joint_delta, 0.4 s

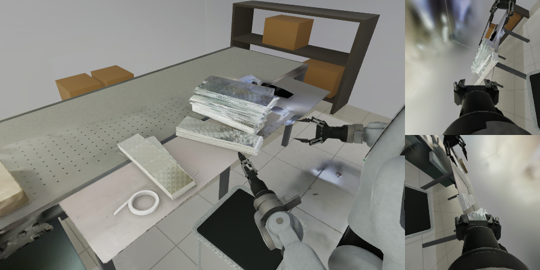R joints -119 47 50 117 -30 20 5, 393 -317 97, 92 38 -14, 26 -30 92, 75. L joints 90 -63 -5 -118 53 2 -6, 435 13 105, 84 -54 1, -20 -34 -92, 75. Camera 67 611 688, 57 -60 -57, -73 -69 0

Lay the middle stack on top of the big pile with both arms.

R674525333368214514661489 L378440633636724522486490
